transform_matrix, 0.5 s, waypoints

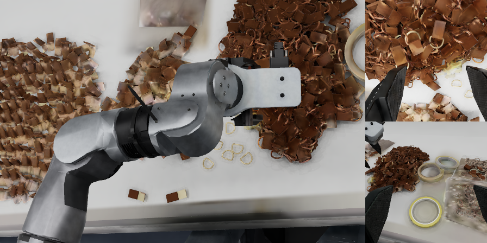R 160 -283 189, 89 36 -27, 35 -93 -6, 82. L 298 -41 94, 18 -9 -98, -98 -3 -18, 61. Camera 152 -216 707, 15 43 -89, 7 -90 -42
right matrix: 0.274 0.353 0.895 0.160 0.044 -0.934 0.355 -0.283 0.961 -0.058 -0.271 0.189; gripper: 0.082
left matrix: 0.012 -0.984 0.179 0.298 -0.995 -0.029 -0.093 -0.041 0.097 -0.177 -0.979 0.094; gripper: 0.061

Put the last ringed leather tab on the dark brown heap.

left matrix: 0.003 -0.987 0.162 0.273 -0.994 -0.022 -0.110 -0.021 0.112 -0.161 -0.981 0.114; gripper: 0.080
